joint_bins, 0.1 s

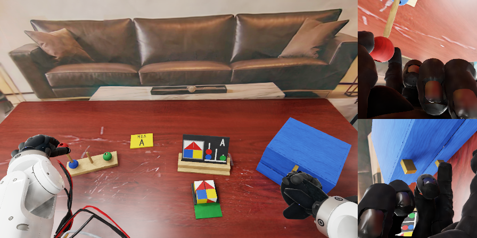R joints -72 -13 31 -114 -101 1 18, 409 -356 101, 19 -68 -71, -91 -39 13, 25, tips -53 -138 167, -25 -167 161, -30 -151 102, -14 -149 95, -3 -130 70. L joints 84 -86 -100 -91 81 30 -18, 557 369 117, 64 -30 -71, 42 91 1, 27, tips -25 136 201, -10 164 190, -1 133 118, 2 131 100, 14 126 83. Camera 165 -9 616, 73 1 -68, 1 -100 0

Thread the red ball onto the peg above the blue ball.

128 128 128 128 128 128 128 75 128 128 128 128 128 128 128 128 128 128 128 128 128 128 128 128 128 128 129 127 128 130 28 128 128 128 128 128 128 128 128 128 128 128 128 128 128 128
